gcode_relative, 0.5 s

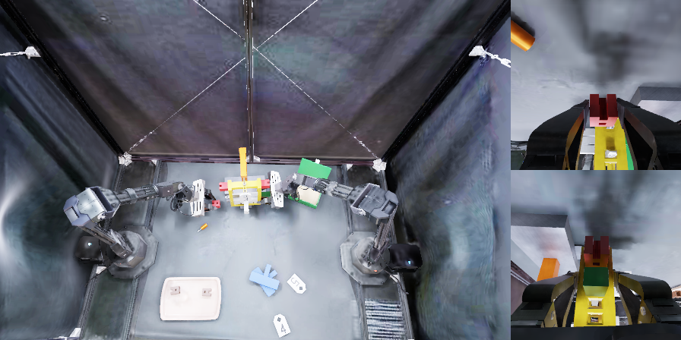R 228 -35 72, -5 64 -77, -99 -11 -3, 42. L 195 148 55, 2 -49 -87, 100 9 -3, 25. Camera -241 -32 1236, 45 1 -89, 2 -100 0

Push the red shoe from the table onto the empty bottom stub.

T1 G91 G1 X0.0 Y0.0 Z0.0 A0.0 B0.0 C0.0 S0.0
T2 G91 G1 X4.5 Y-8.7 Z-9.7 A-0.2 B-0.3 C-0.1 S14.9
